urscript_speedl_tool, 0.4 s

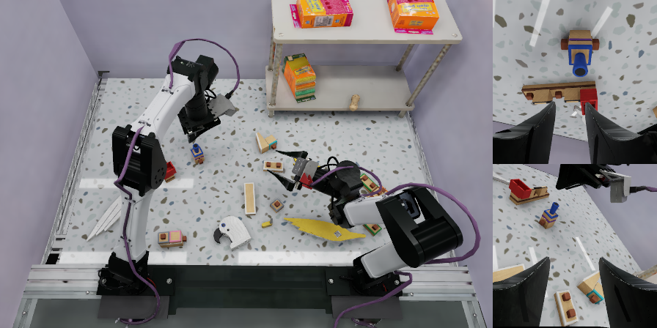R 83 795 459, -91 -7 40, 38 -50 78, 54. L -164 831 568, 0 100 3, 45 3 -89, 34. Camera 961, 0 87 49, 100 -1 0

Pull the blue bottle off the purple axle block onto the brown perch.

speedl(in_tool([0.000, 0.000, 0.000, 0.00, 0.00, 0.00]), a=5) # right
rq_move(98) # right
speedl(in_tool([0.003, 0.007, 0.029, -0.02, 0.00, 0.02]), a=5) # left
rq_move(155) # left
